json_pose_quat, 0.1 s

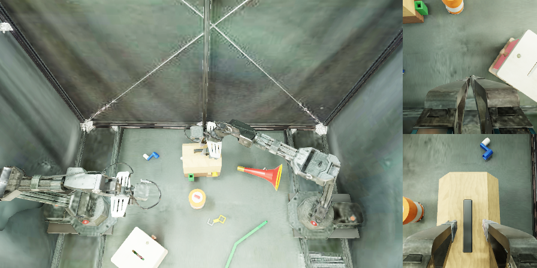R 231 10 187, -4 50 -87, 100 7 -1, 34. L 1 255 237, -1 -30 -96, -100 0 1, 0. Camera -229 12 1245, 45 0 -89, 2 -100 1
{"right": {"position": [0.231, 0.010, 0.187], "rotation": [0.190, -0.661, -0.705, -0.174], "gripper": 0.034}, "left": {"position": [0.001, 0.255, 0.237], "rotation": [0.109, 0.699, -0.700, 0.103], "gripper": 0.000}}

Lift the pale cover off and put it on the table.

{"right": {"rotation": [0.191, -0.661, -0.705, -0.173], "gripper": 0.030}, "left": {"rotation": [0.109, 0.699, -0.699, 0.102]}}
